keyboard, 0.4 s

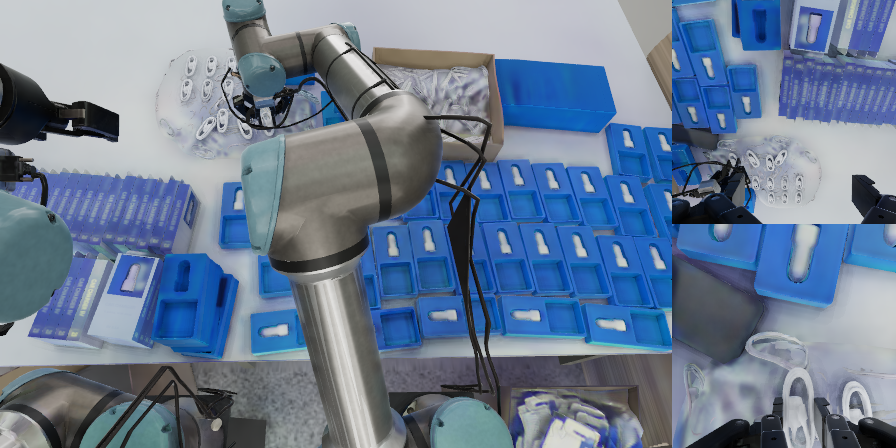R -161 792 674, 0 100 -1, -97 0 -24, 28. L -332 433 346, -1 89 45, -100 -2 0, 88. Camera 849, 1 90 44, 100 -1 0

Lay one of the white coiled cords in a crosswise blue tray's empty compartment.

R> d48 r41 s79 e9 x28 L> d9 f9 w11 k1 q2
